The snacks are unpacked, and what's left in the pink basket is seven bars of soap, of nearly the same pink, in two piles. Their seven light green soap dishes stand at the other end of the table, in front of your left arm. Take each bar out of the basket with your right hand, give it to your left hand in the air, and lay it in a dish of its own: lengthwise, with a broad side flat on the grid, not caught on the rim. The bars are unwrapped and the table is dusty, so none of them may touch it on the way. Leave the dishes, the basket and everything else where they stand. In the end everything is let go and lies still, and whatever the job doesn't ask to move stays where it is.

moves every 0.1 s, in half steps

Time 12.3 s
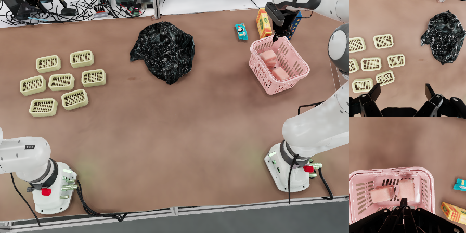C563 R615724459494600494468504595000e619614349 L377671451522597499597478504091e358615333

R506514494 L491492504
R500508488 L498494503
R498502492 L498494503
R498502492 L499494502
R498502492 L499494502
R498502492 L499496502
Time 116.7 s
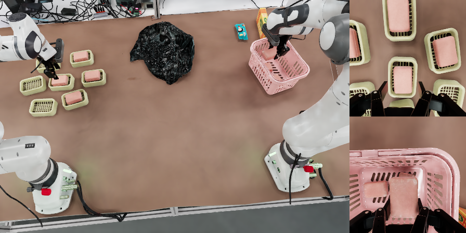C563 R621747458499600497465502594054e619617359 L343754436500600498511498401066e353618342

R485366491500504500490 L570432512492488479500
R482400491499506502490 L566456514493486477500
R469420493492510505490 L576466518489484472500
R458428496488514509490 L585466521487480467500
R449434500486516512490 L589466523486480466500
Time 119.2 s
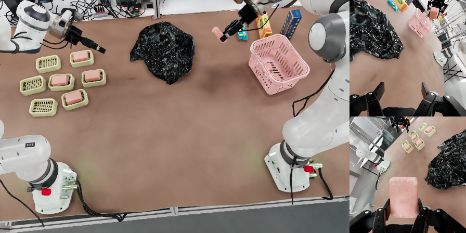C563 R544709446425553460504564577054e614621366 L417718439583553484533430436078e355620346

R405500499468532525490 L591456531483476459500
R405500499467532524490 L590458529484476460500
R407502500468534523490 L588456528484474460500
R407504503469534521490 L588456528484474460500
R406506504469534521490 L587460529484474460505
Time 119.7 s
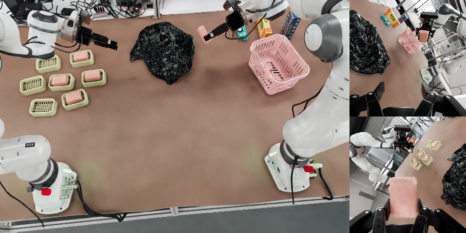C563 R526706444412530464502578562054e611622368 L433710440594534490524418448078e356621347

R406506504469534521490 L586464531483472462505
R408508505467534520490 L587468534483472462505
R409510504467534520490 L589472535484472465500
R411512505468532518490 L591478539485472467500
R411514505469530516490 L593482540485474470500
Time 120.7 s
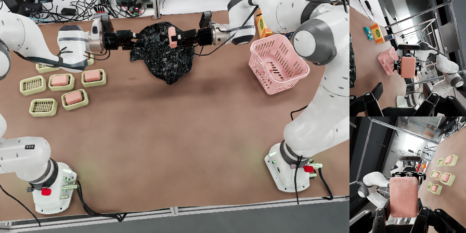C563 R489703438401498484493593536054e603625371 L465703441600504506506406467083e361624351

R448518517492512498490 L559494549502488489500
R455518524495510497490 L552494553503488490500
R457518525495510497490 L552496553502488492500
R460520525495508497490 L551498552504488493500
R462522524495508497490 L547498549504488493500
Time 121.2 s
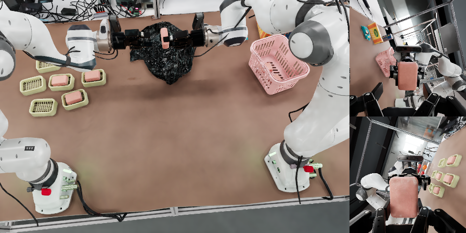C563 R482702437401498485492593536054e600626371 L473702442600503506505405468083e364625354

R468522523496508495490 L541496548502488492500
R471522525496510495490 L535496547502488492500
R478520524496510495490 L529496545502488492500
R483518525495510497490 L528498547502488492500
R487518525495508497490 L529498545502488492500
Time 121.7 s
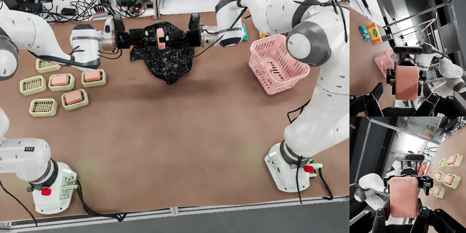C563 R478703437401498485493593536054e599627372 L477702442600503506505405468083e365627355

R490520524495508497490 L529498545504488493500
R492520525495508497490 L525498543504488493500
R493520524496508495490 L521496543504488493500
R493520524496508495490 L516496543502488492500
R493520524496508495490 L514496543501488494500
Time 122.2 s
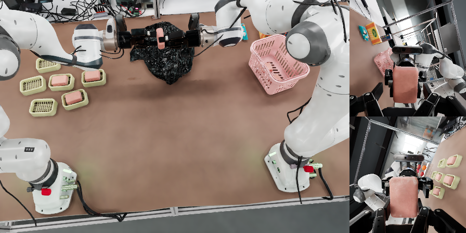C563 R477703438401499486494593536054e599627372 L479702443600503507505406467083e365627356

R495516520495508497490 L512498542501488494500
R496512514496504500490 L512500535501490494500
R499506509 L509500524500494496500
R501500505 L506500513
R502498504 L501498505
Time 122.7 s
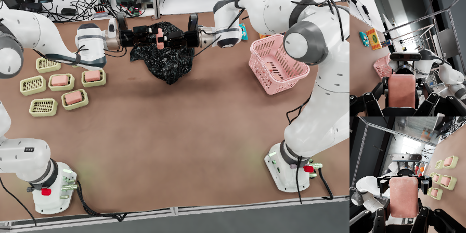C563 R476706440401499488495594534054e598628374 L480702448599500511503406467083e366630359

R504496500
R505496499 L498496496
R504496498 L498498496
R502498497 L496498495
R503498495 L496498495
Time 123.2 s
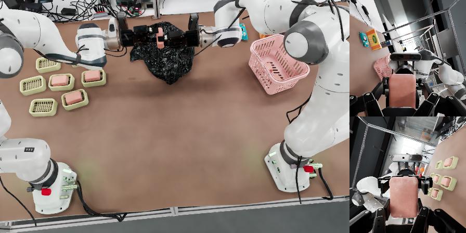C563 R476705441401499489495594534054e598628374 L480702449599499511503406467083e366630359

R503498495 L496498495
R502498497 L496498495
R502498497 L496498495
R502498497 L496498495
R502498497 L496498495
R502498497 L496500495
R502498497 L497500493
R502500497 L497502493
R502500497 L499502495
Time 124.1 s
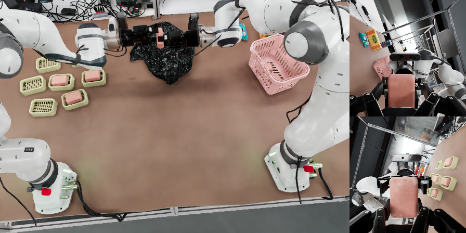C563 R476705441401499489495594534054e598628374 L480702448599500511504406467083e366629359

R502498497 L498502496
R502500497
R502500497
R502500497
R502500497
R502500497 L499500502500500500460
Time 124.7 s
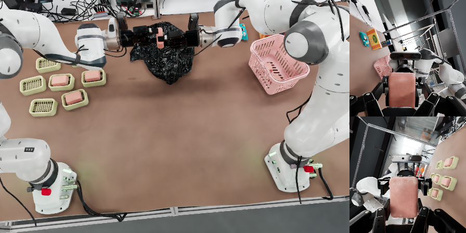C563 R476705441401499489495594534054e598628374 L480702448599500511504406467083e366629358

R502500497 L499500502500500500460
L499498502500500500460
L499498502500500500460
L500498500501500498460
L500498500501500498460
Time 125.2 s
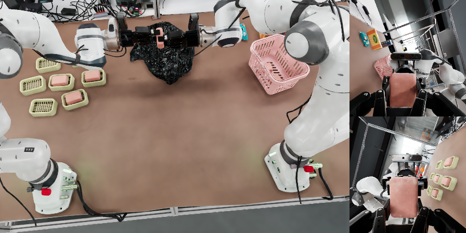C563 R476705440401499488495594534054e598628374 L480702448599500512504406467054e366629358

L500498500501500498460
hold
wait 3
R501502498501500498514
R501502498501500498514
R501502498500500500514
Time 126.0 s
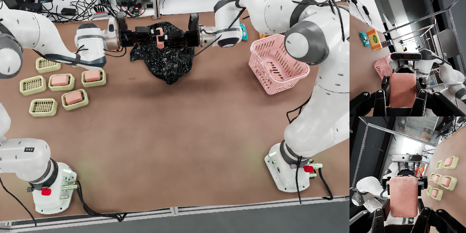C563 R477705440401499488495594534064e598628374 L480702448599500512504406467054e366629358

R501502498500500500509
hold
hold
hold
hold
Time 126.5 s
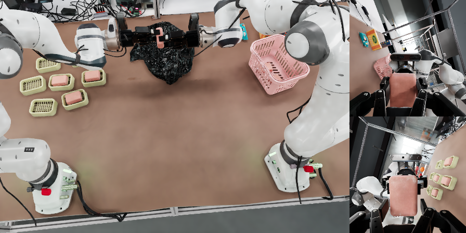C563 R477705440401499488495594534068e599628373 L480702448599500512504406466054e365629358

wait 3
R507500504 L491502499
R516500505 L482502499
R544500508 L452502494499502502490
R569500506501500498500 L426502491
R583500506 L413502485501504505490
R593500500502500492500 L406506474504508512490
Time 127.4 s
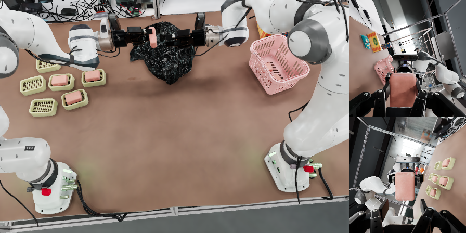C563 R485706442401499489495594534068e601627373 L470702449599498513502406467054e362628357

R595500494504498486500 L405510464508512519490
R592502490503498483500 L407512460510516522490
R593500486502498478500 L407516456511518528490
R592502483499500474500 L407518456512522531490
R593504481500500469500 L408524454513522533490
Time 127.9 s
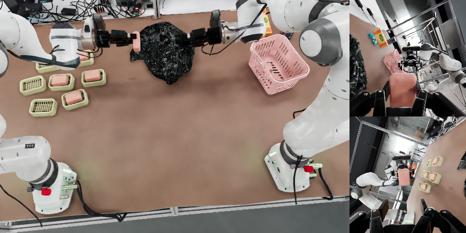C563 R503707442401510489505593536068e607621366 L452705445599508506510410458054e358624351

R593508481500500465500 L410526455512524535490
R593512481501502463500 L411530454513524536490
R591512480501502463500 L411532454513524536490
R591514480501504463500 L411534454513524536490
R593514481503504464500 L410534455515522537490
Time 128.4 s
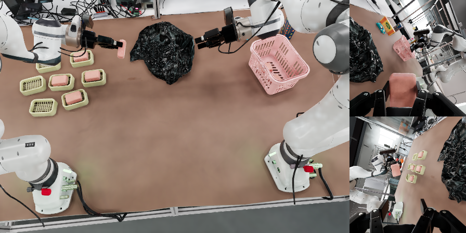C563 R520709439405530489524590537068e612616355 L436710438596527494520417448054e356621346

R592514483504504463500 L410534455515522537490
R594514484504504463500 L407534456517524538490
R594514484504504463500 L406534455517524538490
R594512484503504464500 L405534457518524536490
R594512484503504464500 L404534458518524536490
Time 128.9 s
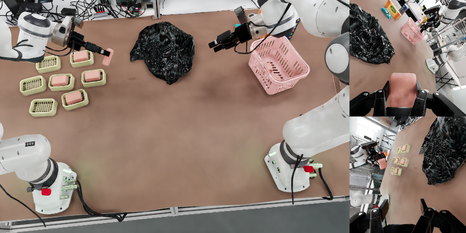C563 R537713436414550490543581539068e615612344 L420716432588546486528428437054e355618341

R593512486503504464500 L403534460520524537490
R594512487504504465500 L401534459520522537490
R593510488504504465500 L400532461520522537490
R593510488506504464500 L399534463518522539490
R593510488506504464500 L398534464520522540490
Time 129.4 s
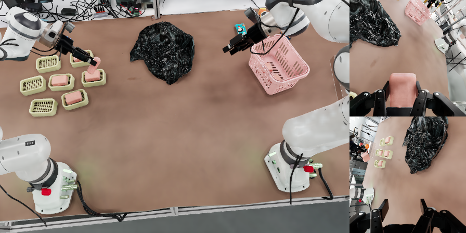C563 R555716433427567490559570541068e617611335 L403722424576562480530440426054e355616335

R593508488506504464500 L397534469522522541490
R593508488506506464500 L396536470523520539490
R594508491507506465500 L395534472523520539490
R594508491507506465500 L394534471523522539490
R594508491506504466500 L393532473522522541490
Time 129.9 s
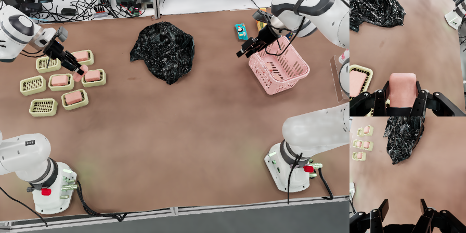C563 R572719430443582492573555541068e618611327 L387728418560577479530454416054e356613329

R594506491506504466500 L392530475524522542490
R595508494507504465500 L393530476525522540490
R594508496507504465500 L393528476525522540490
R593510497507504465500 L392526475525522540490
R592512499507504465500 L391524476525522540490
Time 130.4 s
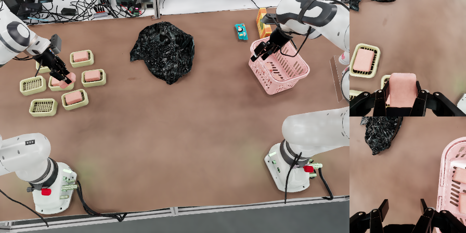C563 R590722427461592493582538542068e618611321 L370735412541590482526470408054e357612322

R591514501510504464500 L391522476525524540490
R590516502510504464500 L391520476525524540490
R588518504510502464500 L392518477526524539490
R589518507508502463500 L391518479526524539490
R590518510509502466500 L391516479524522538490
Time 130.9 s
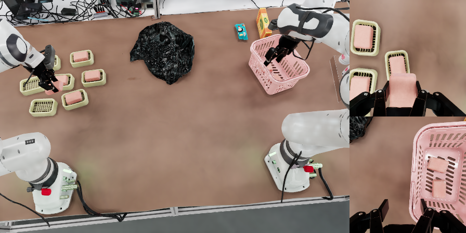C563 R607727426481598496589519542068e616611318 L353742405521597489519485403054e359611315

R590520514508502467500 L391514479522522537490
R587520515508502472500 L394512483522522534490
R561512515508502479500 L422502493518516525490
R552514518507502485500 L429498497514514520490
R546514521504502489500 L434496500513512517490
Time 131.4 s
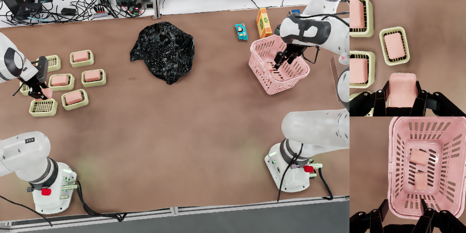C563 R620731425494600498591507542068e615611319 L339747400508599494513493401054e360610310

R546514521504500489500 L432496504511510516490
R544516524505500491500 L437496504511510516490
R538516525504500493500 L445492506510510515490
R532516524504498493500 L452490511511510513490
R529514525503498495500 L458488512511508513490
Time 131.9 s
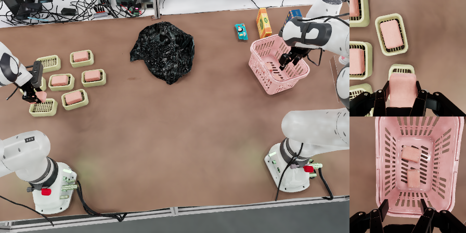C563 R627734425497600499591503541068e615611320 L332749397506600496511495401054e359610310

R522510525503498495500 L463488515509508512490
R522508525 L463488515509508512490
R522508525 L463486515507508511490
R522508525 L461488514507508511490
R521508524 L465488516507508511490
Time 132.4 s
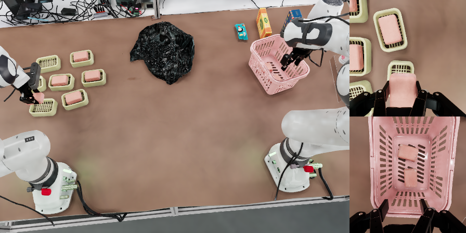C563 R629735426498600499592502540068e615611321 L329750396505600497511496401054e359610310

R516508524 L468488518507506511490
R513506524504494498500 L474486520507506511490
R512504523504494498500 L476486521507506511490
R510502522504494498500 L478486522507508511490
R510502522 L478486522507508511490
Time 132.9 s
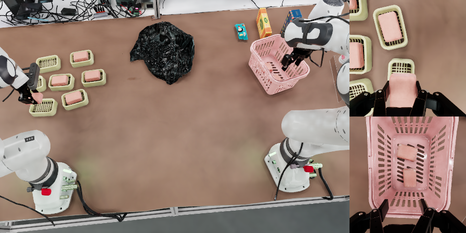C563 R630735426498600499592502540068e616611322 L327750396503600498509498400054e359610310

R510502522 L482486517507506509490
R509502520 L488490512504502505490
R505502515 L494490506
R503500511 L498492503
R501498510 L501494503
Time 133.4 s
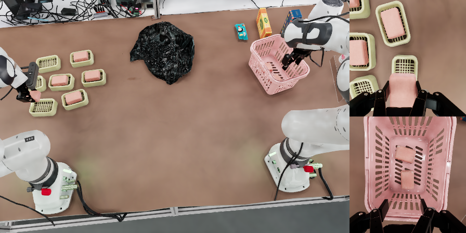C563 R631736428499600501591500542068e616611323 L325749398500600500507500400054e359610309

R500496507
R501496503
hold
hold
R499500495
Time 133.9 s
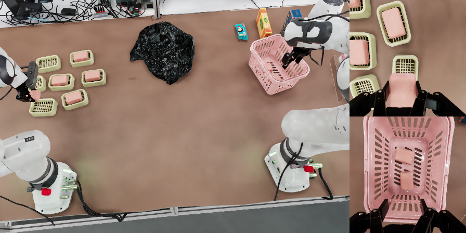C563 R632736429499600501591500542068e616611324 L325748398500600501508501400054e359610309

R499500495
R499500495
R499500495
R499500495
R499500495
R498500496
R499498497
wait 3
R500508500 L499506502
R500518500 L499510502
R501548503500498500500 L499530502
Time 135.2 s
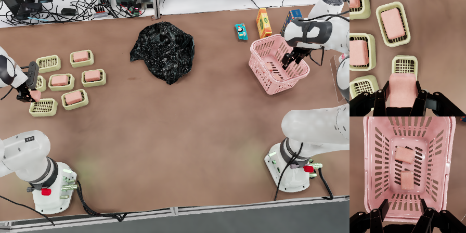C563 R631736428499600500591501542068e617611325 L326748398500600500508500400054e359610309

R502576504500496500500 L499548502
R502596508500494500500 L499560502
R501608510 L498576503500502500490
R501612510 L497584501
R499612509 L496584502
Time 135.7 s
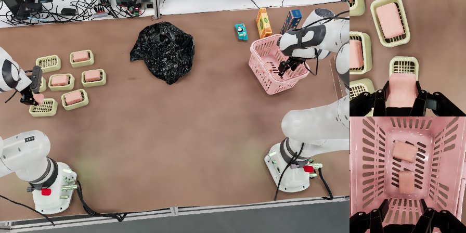C563 R632751428499600499590501544068e619611336 L326757398500600499507499400054e356611316

R499610509 L497582501
R500580507 L497560501
R500574507 L497548501
R500564507 L495536501
R502560508 L493530503
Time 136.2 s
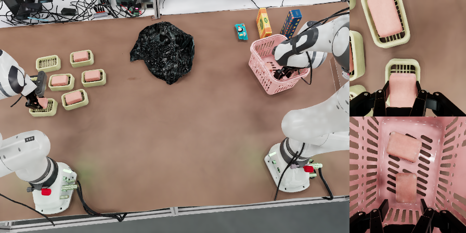C563 R632766428499600498589502545068e622614350 L326765398501600498507498400054e352612324

R500556507 L493528503
R501550505 L495528501
R500542507 L495526501
R500536507 L495526501
R499530509 L495524501
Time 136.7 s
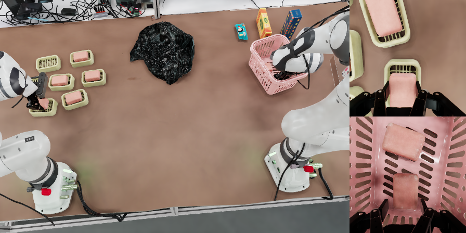C563 R632773428499600498589502546068e624616357 L326767398500600498507498400054e351613326

R501526510 L495522501
R500524512 L496522502
R500526512 L496522502
R498524511 L496522502
R498520511 L495520501
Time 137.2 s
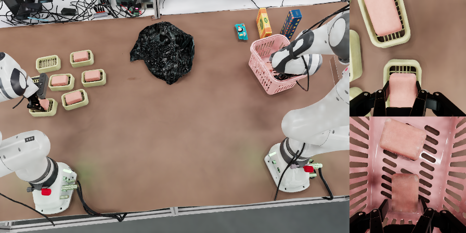C563 R632776428499600498588502547068e625617359 L326769398500600498507498400054e350613328

R497516512 L495518501
R497512512 L493516503
R497508512 L493516503
R498508508 L495514504
R497506505 L496514502
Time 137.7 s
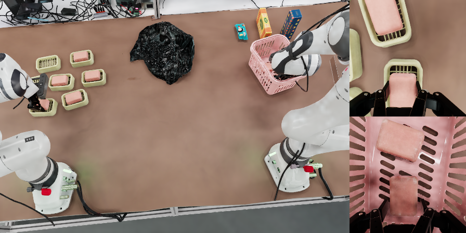C563 R632777429499600500589501545068e625618361 L326770398500600499507499400054e350614329

R498504503 L498510499
L498506499
hold
L498498499
L498496499
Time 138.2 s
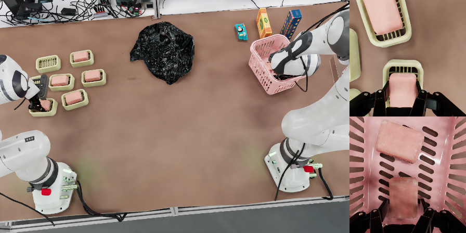C563 R632778429499600500590501544068e625618362 L326771398500600499507499400054e349614330

L498496499
L498496499
L498496499
L500496500
L500496500
L500496500
L500496500
L500496500
L502496501
L502496501
L500496500
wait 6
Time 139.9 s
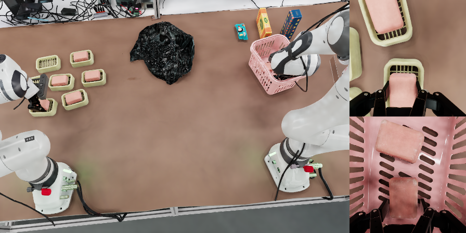C563 R632778429499600500590501544068e625618362 L325771398500600500507500400054e349614330

R501498498500498500460 L502500497500502500514
R501498498500498500460 L502500497500502500513
R501498498500498500460 L502500497500502500513
R501498498500498500460 L500500496500502500509
R501498498500498500460 L500502496
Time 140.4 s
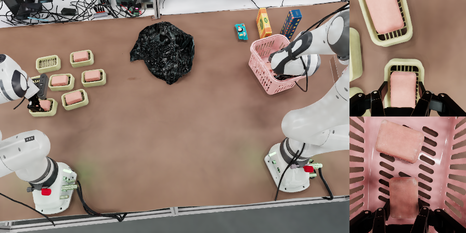C563 R632778429499600500590501544055e625618362 L325771399500600500507500400066e349614330

R501498498500498500460 L500502496
L500502496
L500502496
hold
hold
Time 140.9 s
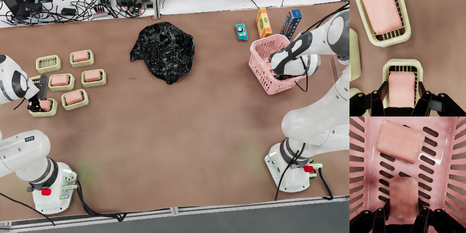C563 R632778429499600500589501545055e625618362 L326771398500600500506500400066e349614329

hold
R501480498 L499484502
R501464498 L499470502
R499418497 L505432503
R499380497 L512398503
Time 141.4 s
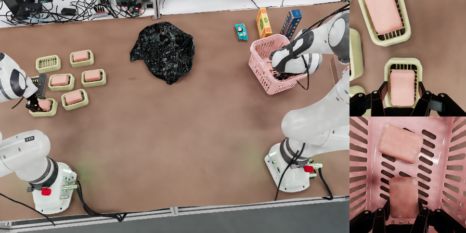C563 R632773430500600499589501546055e624616357 L325767398499600500505500400066e351613326

R498350496 L528388508498496496500
R495336497 L542388516498494492500
R488350497 L556412524497490486500
R482370499 L564436529496488484500
R477388503501502505490 L568456534494488483500
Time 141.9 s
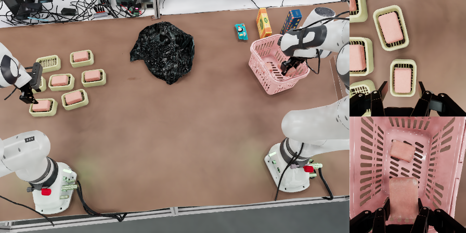C563 R634746428502600500589498546055e619611333 L330749398502600497507497400066e359610310

R475424506501502505490 L557474534495490485500
R465428512499502509490 L565478539492486481500
R457426514500502512490 L575476543490482478500
R456432515499502513490 L571478541492484479500
R442428519499502518490 L581476548489482475500
